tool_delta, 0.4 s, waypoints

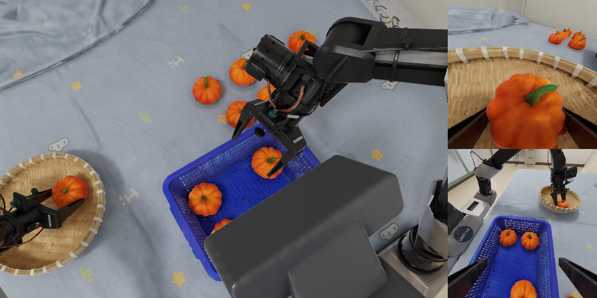R 57 510 193, -42 83 -37, -66 0 75, 90. L -386 710 154, 37 69 62, 92 -17 -35, 77. Camera 747, 0 93 37, 100 0 0

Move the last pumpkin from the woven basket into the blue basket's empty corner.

R500500500500500500501 L546508458503502503460
